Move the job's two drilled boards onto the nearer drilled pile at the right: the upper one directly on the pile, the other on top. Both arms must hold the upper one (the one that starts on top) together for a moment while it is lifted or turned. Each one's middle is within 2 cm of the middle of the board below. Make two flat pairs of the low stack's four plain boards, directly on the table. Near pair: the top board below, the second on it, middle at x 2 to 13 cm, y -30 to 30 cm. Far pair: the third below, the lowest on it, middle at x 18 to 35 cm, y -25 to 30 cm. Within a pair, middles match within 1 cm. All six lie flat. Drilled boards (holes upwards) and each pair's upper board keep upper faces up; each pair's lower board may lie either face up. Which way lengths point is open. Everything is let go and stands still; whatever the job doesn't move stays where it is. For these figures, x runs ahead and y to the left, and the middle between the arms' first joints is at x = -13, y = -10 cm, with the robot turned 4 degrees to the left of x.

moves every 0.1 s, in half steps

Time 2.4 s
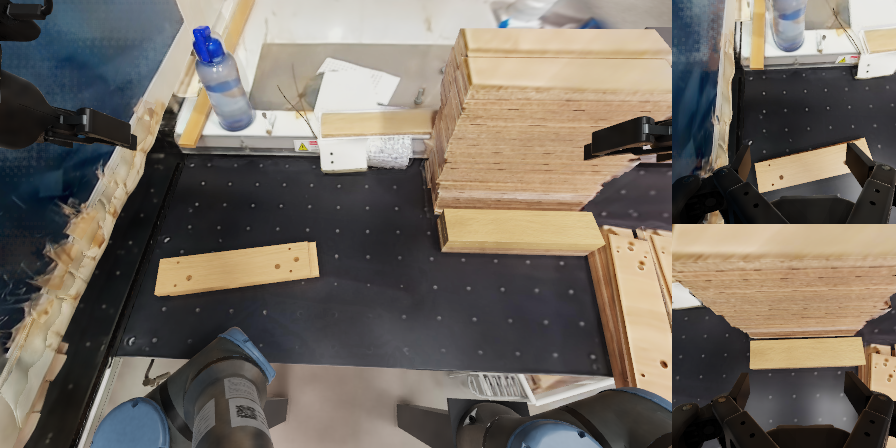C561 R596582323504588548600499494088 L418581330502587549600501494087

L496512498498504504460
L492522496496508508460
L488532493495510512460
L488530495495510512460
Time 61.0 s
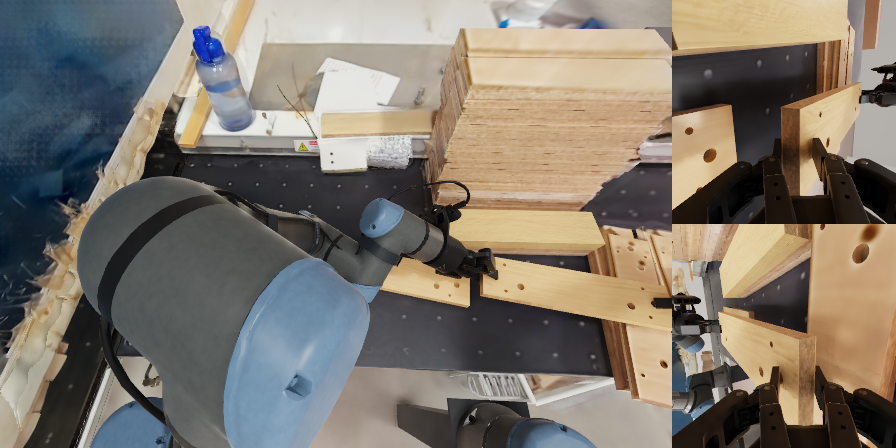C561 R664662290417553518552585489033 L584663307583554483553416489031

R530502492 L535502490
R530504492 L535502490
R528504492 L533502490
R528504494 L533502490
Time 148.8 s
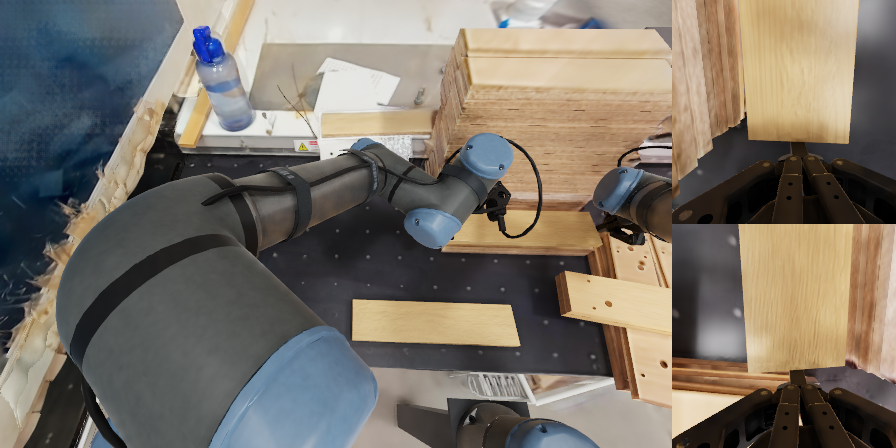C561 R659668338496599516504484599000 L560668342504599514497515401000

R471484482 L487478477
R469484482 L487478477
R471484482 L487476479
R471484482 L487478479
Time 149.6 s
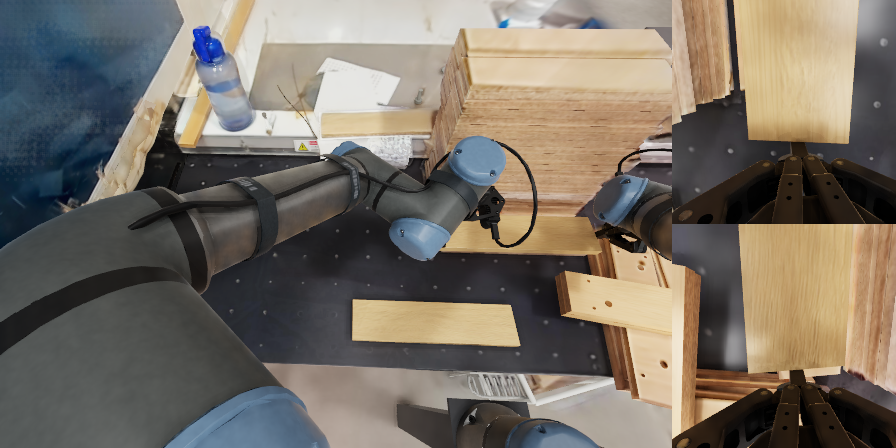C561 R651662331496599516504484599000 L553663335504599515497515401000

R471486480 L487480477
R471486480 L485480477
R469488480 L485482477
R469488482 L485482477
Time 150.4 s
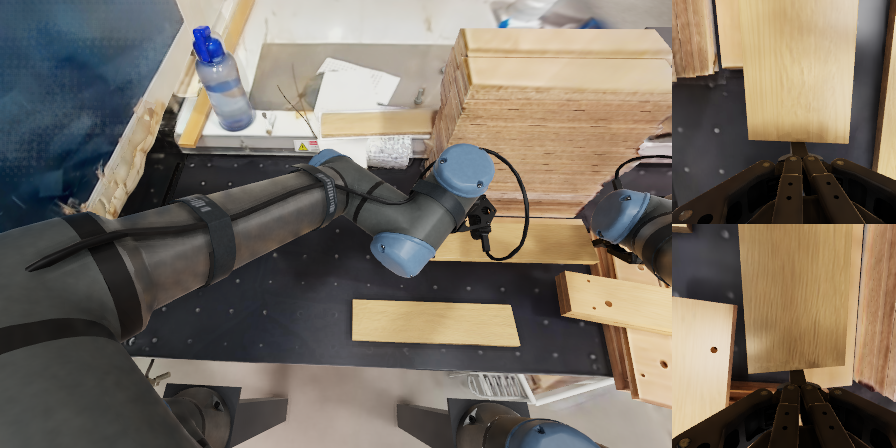C561 R643658323496599516504484599000 L545659327504599514497515401000

R469494480 L483488477
R469494478 L483490477
R469496480 L485490477
R469498478 L485494477
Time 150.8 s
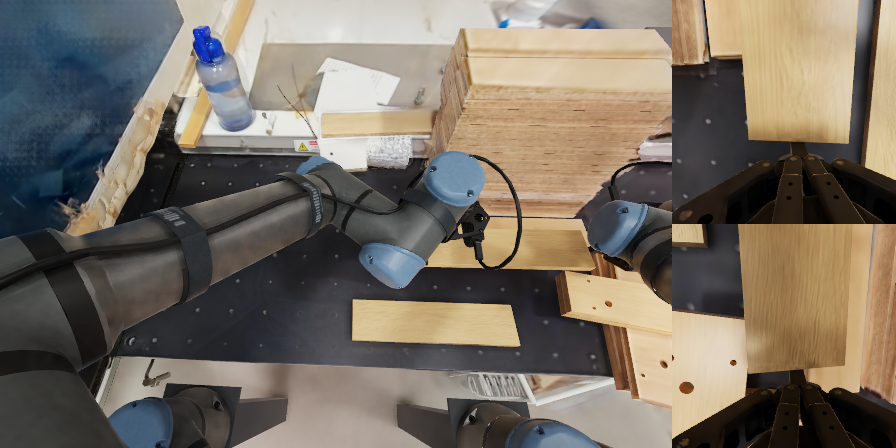C561 R639657319496599516504484599000 L541658323504599514497514401000

R469500480 L485494477
R469500478 L483494477
R469500478 L483494477
R469500478 L483494477
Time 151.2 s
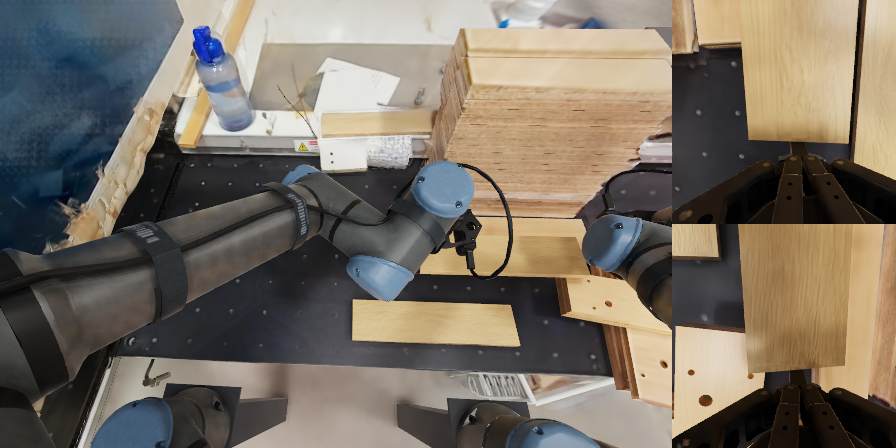C561 R635657316496599516504484599000 L537658319504599514497515401000

R471500480 L485494477
R469500480 L483494475
R471500478 L485494477
R469500478 L483496477
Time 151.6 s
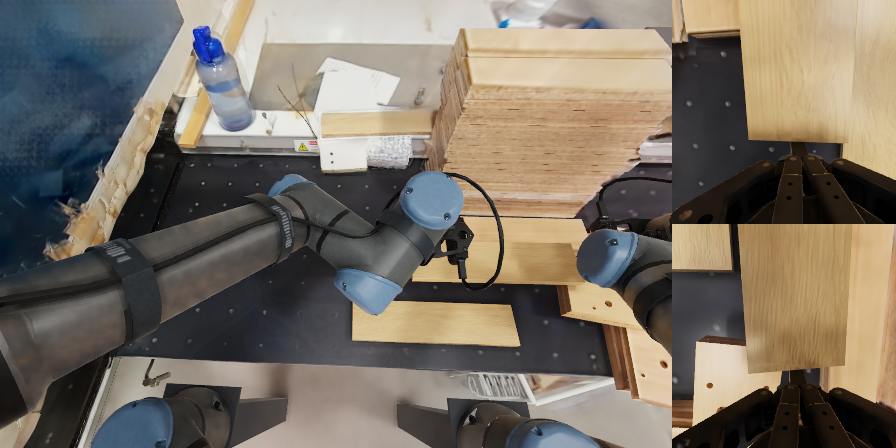C561 R630657311496599516504484599000 L532658315504599514497515401000

R471500478 L485496477
R469500480 L483496477
R471500478 L485494477
R469502478 L483496477
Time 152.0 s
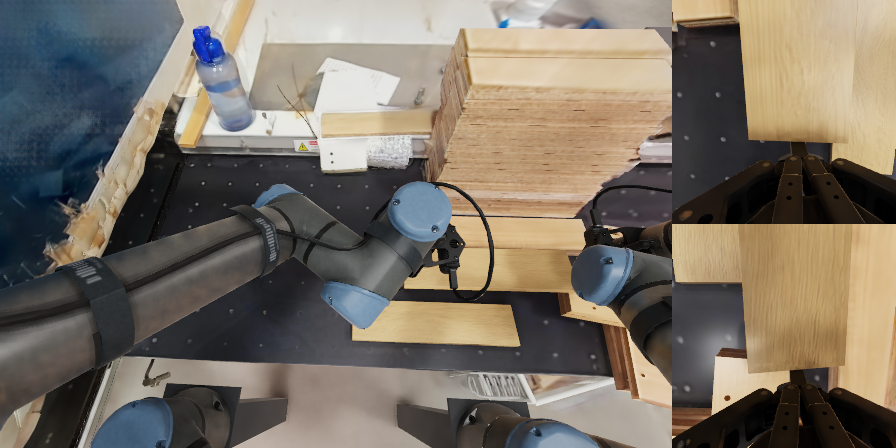C561 R626657307496599516504484599000 L528658311504599514497515401000

R471500478 L485496477
R471502478 L483496477502500496500
R471502478 L485496477
R469502478 L483498477
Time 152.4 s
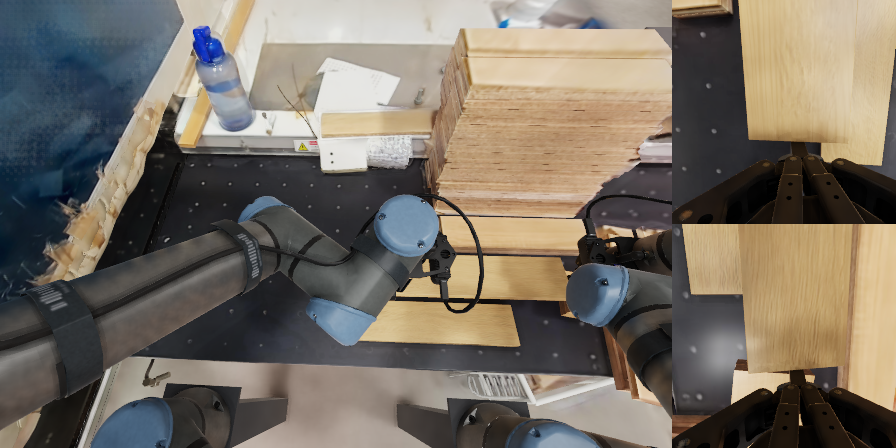C561 R622658303496599516504484599000 L524658306504599515497515401000

R471504480 L485500477
R471506480 L483502477
R471508480 L485504479
R473512481 L485506481
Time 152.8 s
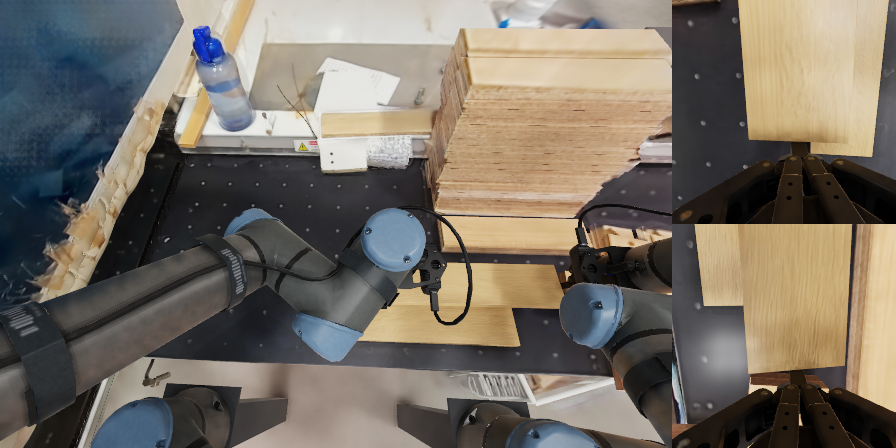C561 R618659299496599516504484599000 L520660302504599515497515401000

R473516481 L487510481
R475518483 L487512481
R475516485 L487514481
R477518485 L489514481
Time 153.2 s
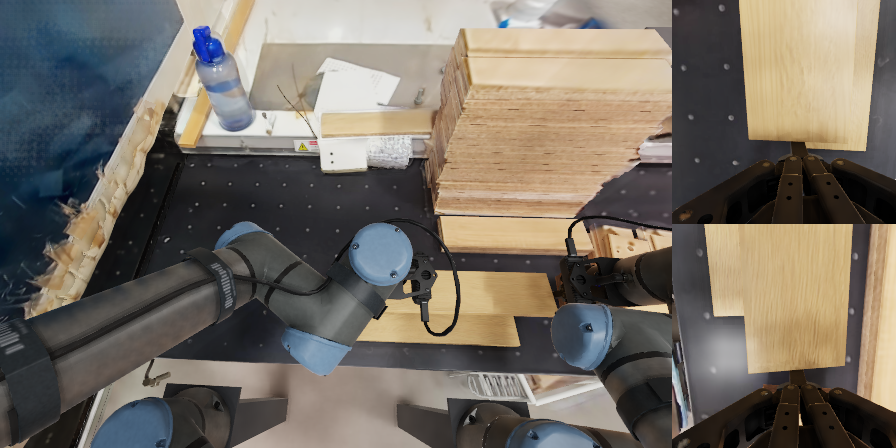C561 R614662296496599516504485599000 L516663299504599515497515401000

R477518485 L489516481
R477520485 L489516483
R477520485 L489516483
R477520485 L489516483
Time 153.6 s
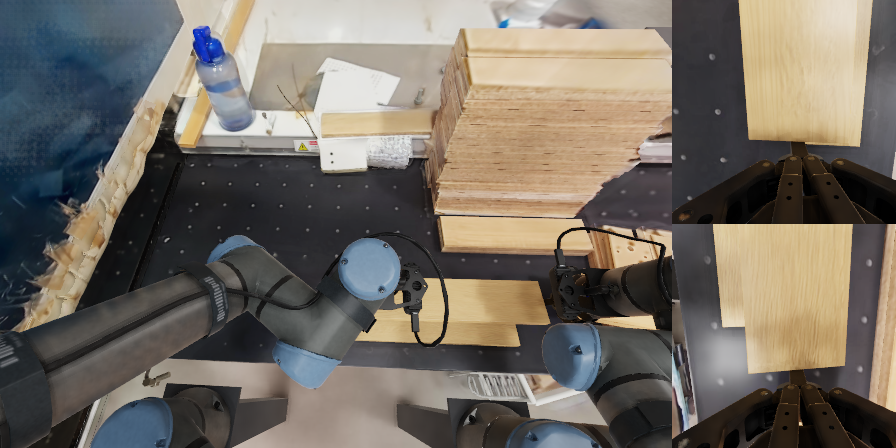C561 R611666293496599516504485599000 L513666296504599515497515401000

R479518485 L491516483
R479518487 L491516485
R481516487 L493514486
R482512491 L495510488
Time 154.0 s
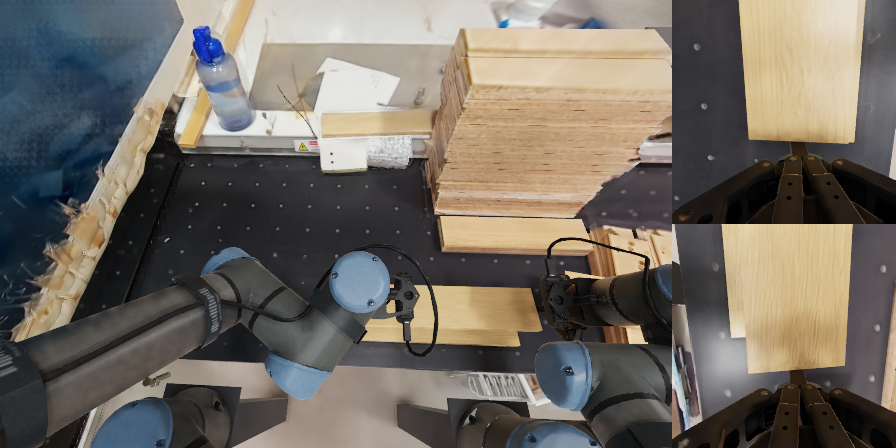C561 R608669290496599515504485599000 L510670293504599515497515401000

R484510491 L497508490
R484512493 L496508492
R484512493 L497508490
R486510493 L496506492
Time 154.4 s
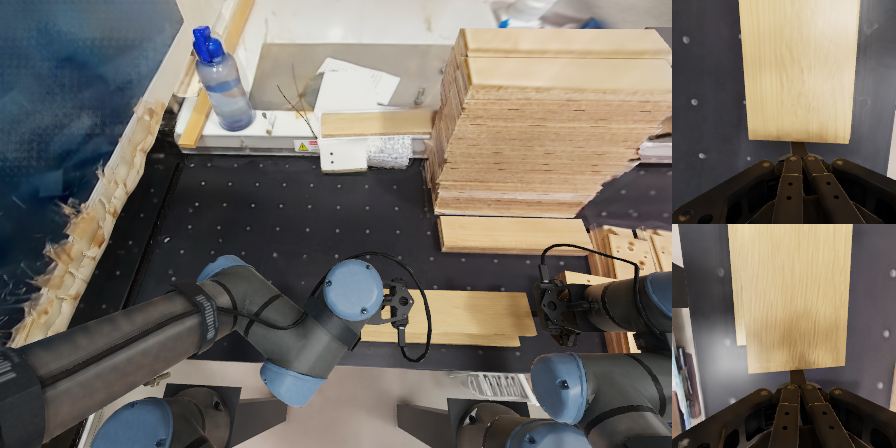C561 R606672288496599515504485599000 L508672291504599515497515401000

R486508493 L498504492
R488506495 L500504494
R488506497 L500504494
R490506497 L500504494
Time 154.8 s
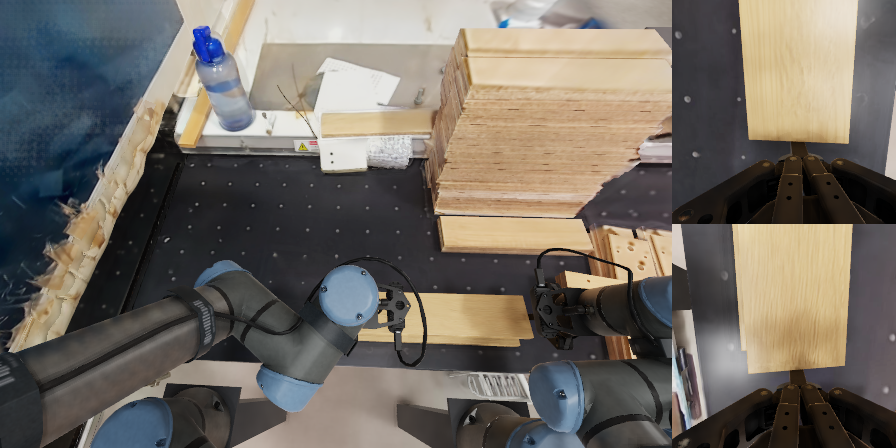C561 R605673287496599515504485599000 L507673290504599515497515401000

R490506497 L500504494
R490504497 L502502496
R490504497 L502502496
R490504497 L502500496
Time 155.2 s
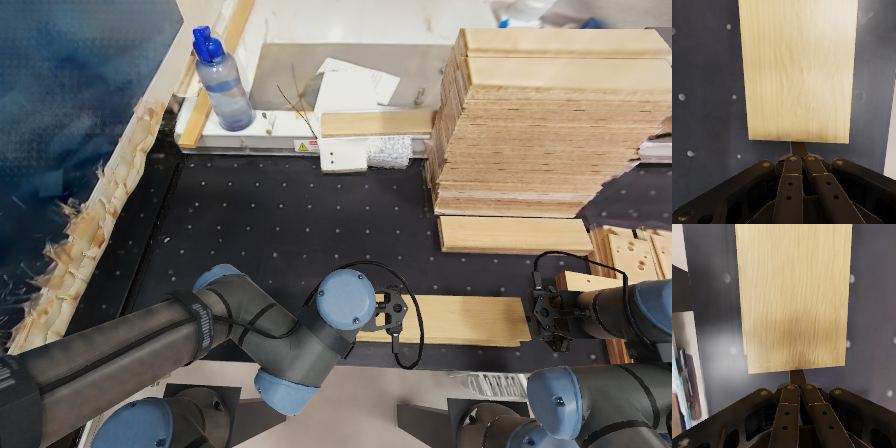C561 R604674286496599516504485599000 L506675289505599515497515401000

R492504498 L502500496
R492502500 L502500498
R492502500 L504500498
R492502500 L502500498
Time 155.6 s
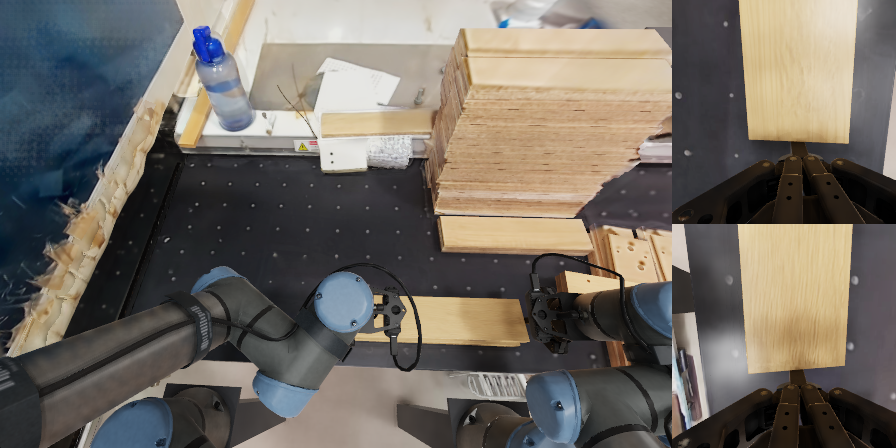C561 R604675285496599515504485599000 L506675289505599515497515401000

R492502500 L504500498
R492502500 L502500498
R492502500 L502502498
R492502500 L502502496
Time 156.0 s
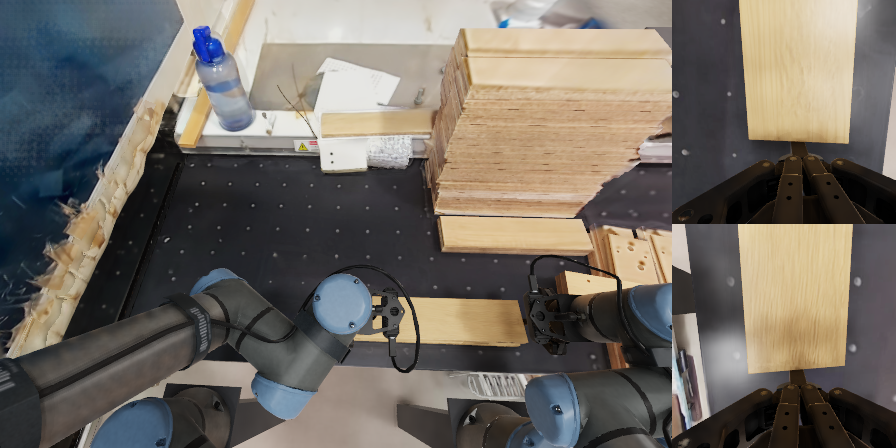C561 R603676285496599515504485599000 L505676288505599515497515401000

R494500500 L504500498
R494500500 L504500498
R494502500 L504500498
R494504500 L504502498
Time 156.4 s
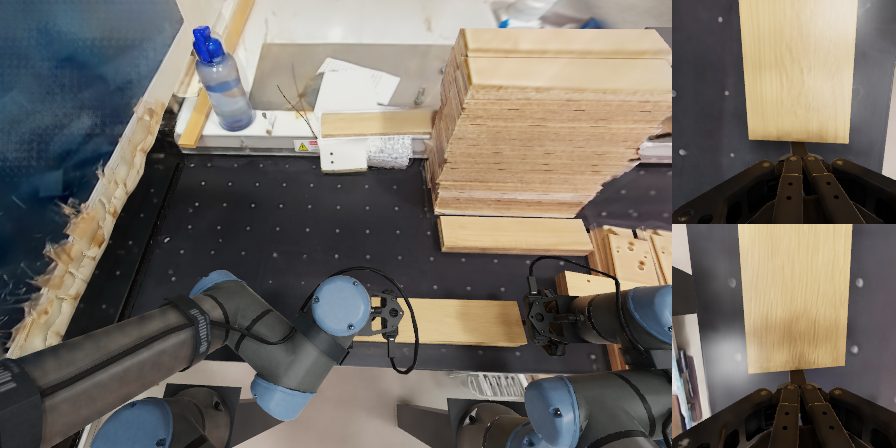C561 R603676285496599516504485599000 L505676288505599515497515401000

R494502502 L506500500
R494500502 L506498500
R494498502 L506496500
R494498502 L506496500
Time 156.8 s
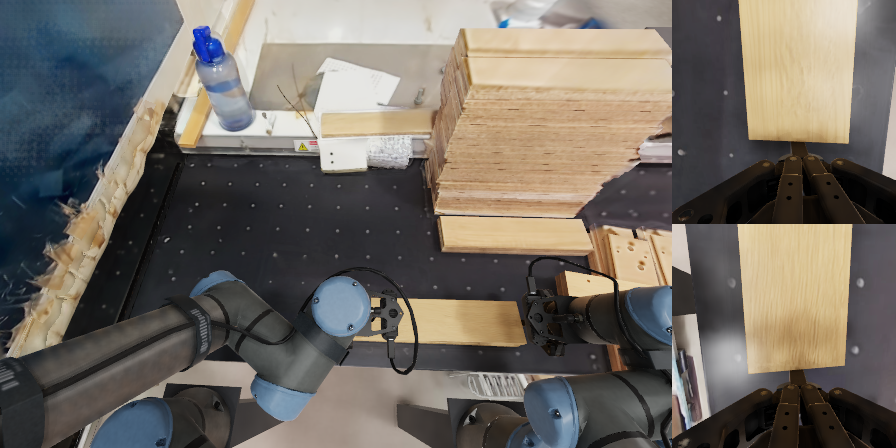C561 R603677285496599516504484599000 L505677288505599515497515401000

R496498502 L506496500
R496498502 L506496500
R496498502 L506496500
R494498502 L506496500
R494498502 L506496500
R494498502 L506496500
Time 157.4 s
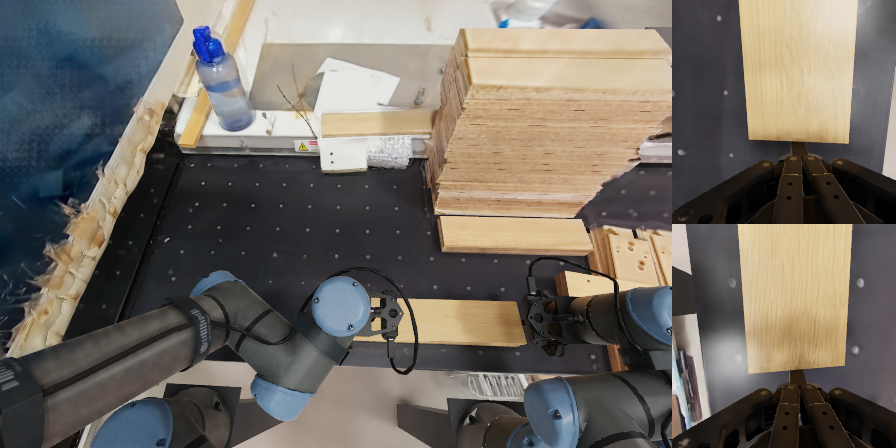C561 R603676285496599516504484599000 L505677288505599515497515401000

R496500502 L506496500
R496500502 L506496500
R496498502 L506496500
R494498502 L506496500
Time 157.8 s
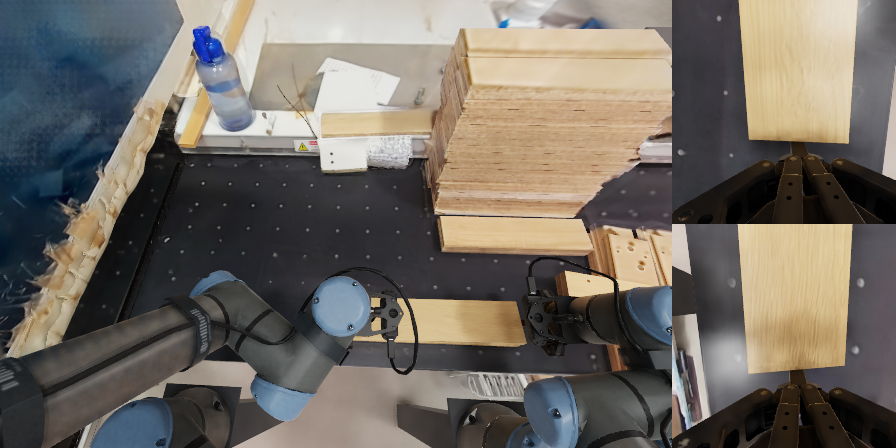C561 R603677285496599516504485599000 L505677288505599515497515401000

R494498502 L506496500
R494498502 L506496500
R496498502 L506496500
R496498502 L506496500
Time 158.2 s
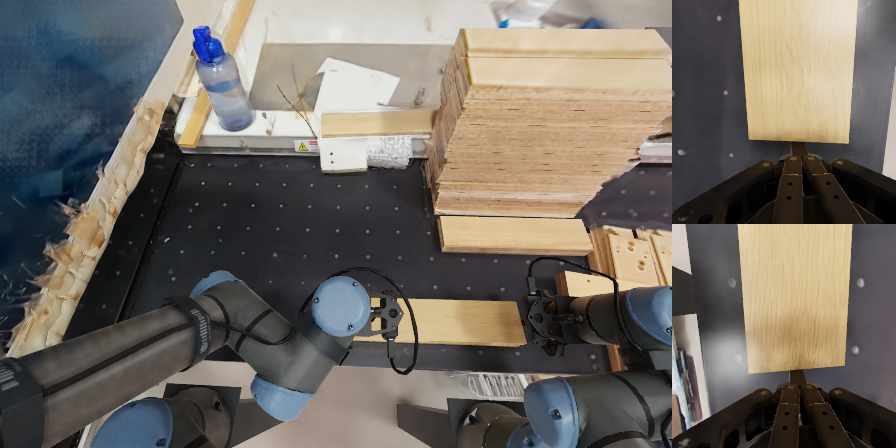C561 R603677284496599516504485599000 L505677288505599515497515401000

R496498502 L506496500
R494498502 L506496500
R494498502 L506496500
R496500504 L506496502
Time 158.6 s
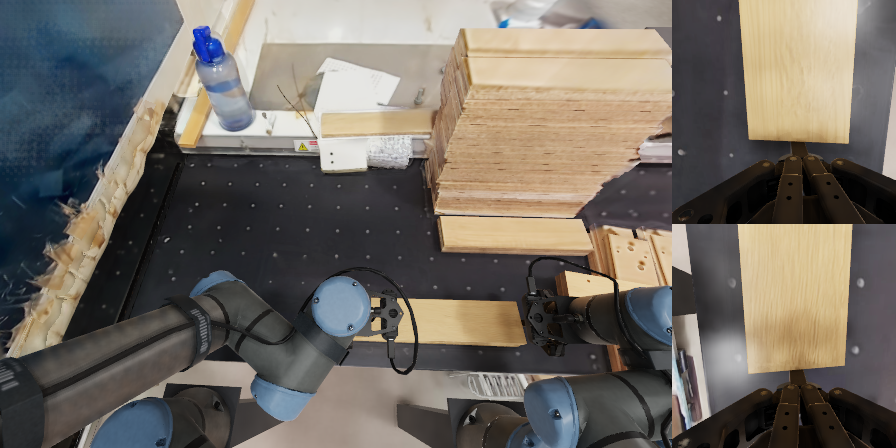C561 R603677285496599516504484599000 L505677288505599515497515401000

R496502502 L508496504
R496504502 L508498504
R496504502 L508500502
R496504502 L508500502
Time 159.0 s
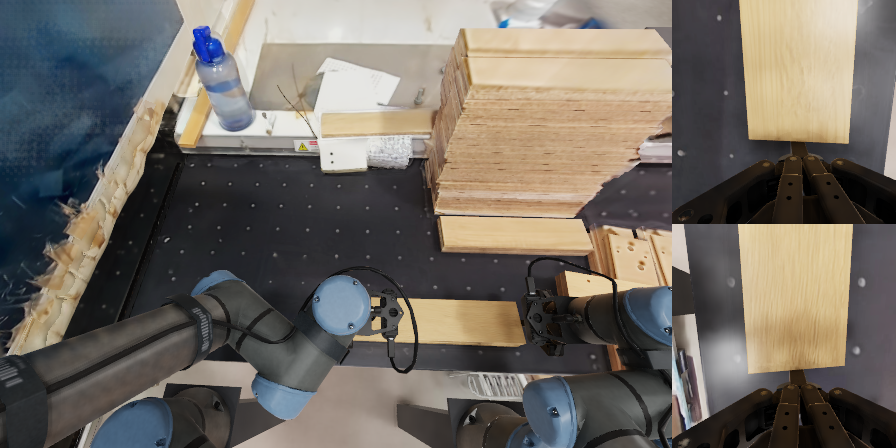C561 R603677285496599516504484599000 L505677288505599515497515401000

R496504502 L506502502
R494504502 L506502500
R494504502 L506502500
R494502502 L506500500
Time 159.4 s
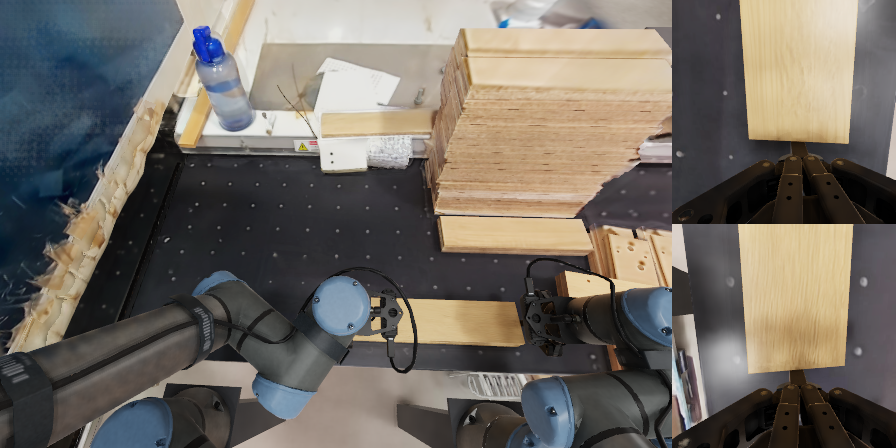C561 R603678285496599516504485599000 L505678288505599515497515401000

R496500502 L508498500
R496500502 L506496500
R496500502 L506496500
R494498502 L506496500
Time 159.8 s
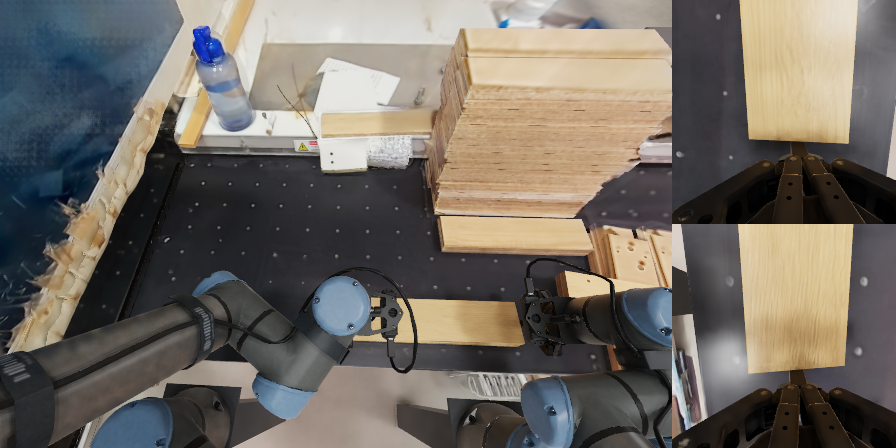C561 R603678285496599516504484599000 L505678288505599515497515401000

R494498502 L506498500
R494498500 L506498500
R496500502 L506498500
R496498502 L506496500
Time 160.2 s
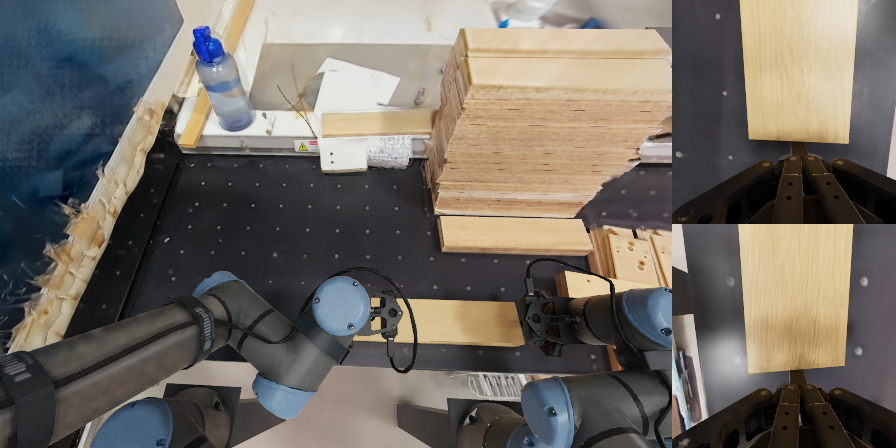C561 R603678285496599516504484599000 L505678288505599515497515401000

R496500502 L506496500
R494498502 L506496500
R494498502 L506496500
R494498502 L506496500
R496498502 L506496500
R496498502 L506496500
R504498502 L498496500
R510498503 L490496501
